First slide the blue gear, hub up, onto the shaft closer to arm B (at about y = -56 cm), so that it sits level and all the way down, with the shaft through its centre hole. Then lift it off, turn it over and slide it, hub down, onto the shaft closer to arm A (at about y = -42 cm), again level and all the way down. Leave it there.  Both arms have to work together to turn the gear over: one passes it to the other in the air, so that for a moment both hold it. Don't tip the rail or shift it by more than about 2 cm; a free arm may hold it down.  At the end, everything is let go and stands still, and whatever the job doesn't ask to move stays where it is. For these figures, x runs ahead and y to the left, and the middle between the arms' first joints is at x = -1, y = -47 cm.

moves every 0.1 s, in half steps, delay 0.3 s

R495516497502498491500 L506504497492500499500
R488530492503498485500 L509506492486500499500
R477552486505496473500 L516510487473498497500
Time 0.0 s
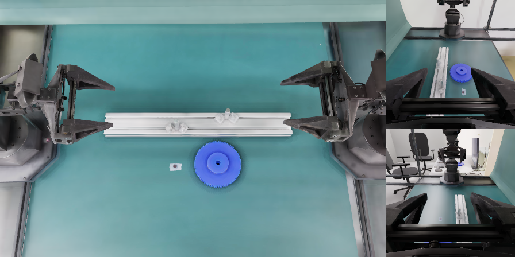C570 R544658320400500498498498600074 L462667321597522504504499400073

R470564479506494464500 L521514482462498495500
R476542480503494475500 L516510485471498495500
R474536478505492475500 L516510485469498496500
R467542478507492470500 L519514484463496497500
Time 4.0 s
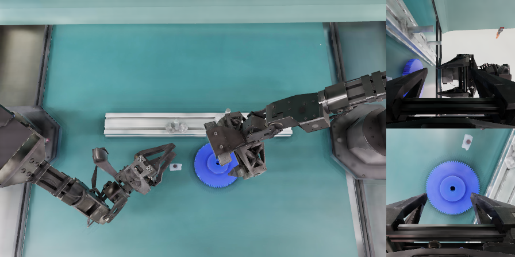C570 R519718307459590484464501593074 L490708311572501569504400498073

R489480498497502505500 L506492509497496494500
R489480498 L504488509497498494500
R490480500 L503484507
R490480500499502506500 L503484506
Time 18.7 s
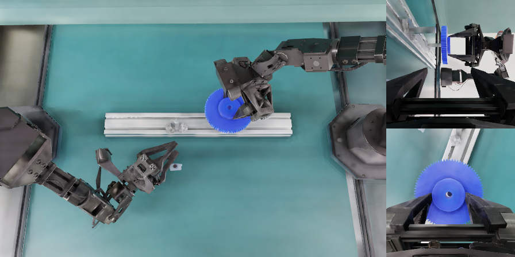C570 R523709338457589483464500593055 L491709313570501571502400499073

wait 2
R501500504
R503500507
R503500507
R503500507
R501500508
R503500506
R501500506
R501502508
R501500506
R501502506
R501502506
R501502506
R501502506
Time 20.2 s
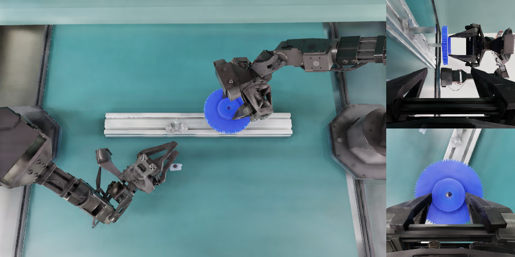C570 R523709337456588483464500593055 L491709313570501571502400499073

R501502508
R503500506
R503502504
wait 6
R502506502
R502510502
R502514500
R504516497
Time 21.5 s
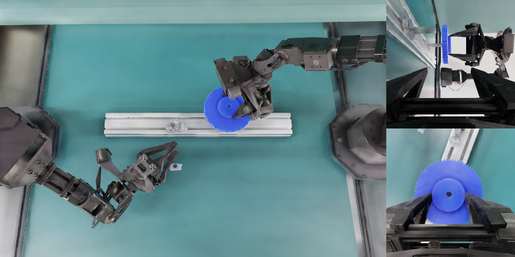C570 R523709338456588483464500593055 L491709313570501571502400499073

R504512497
R504510497
R506510497
R506510497
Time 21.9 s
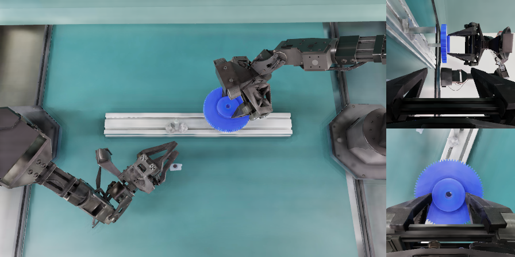C570 R523710339455588484464499593055 L491709313570501571502400499073

R506510497
R506510497
R506510497
R506510497
R506510497
R507510497
R506510497
R506510497
R506508497
R506502497
R505494495
R506494497
R506496497
R502494498
R500494500
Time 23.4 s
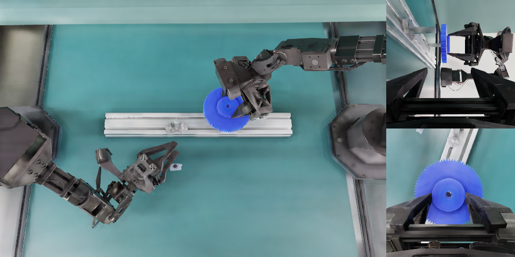C570 R523710339456588483464500593055 L491709313570501571502400499073

R500494498
R500494498
R500494500
R500494498
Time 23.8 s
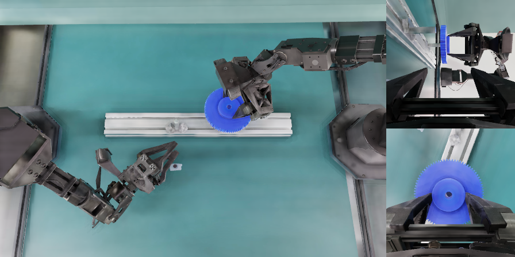C570 R523710338457589483464500593055 L491709313570501571502400499073

R500494498
R500492498
R500494498
R500492498
R500492498
R498498498
R498504500
R500508498
R502514498
R502512498
R502508498
R502506498
R504506497
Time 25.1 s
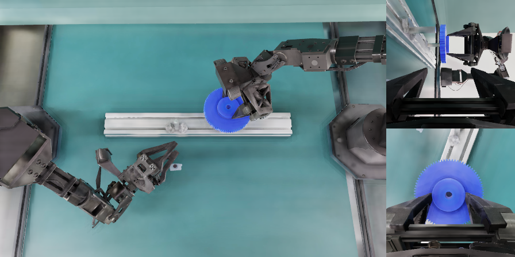C570 R523711339456588483464500593055 L491709313570501571502400499073

R502506498
R502504498
R504504497
R504504497
R504504497
R504504499
R502504498
R502504498
R502504498
R502504498
R502514498
R502524498
R504532497
R502532500
R502528500
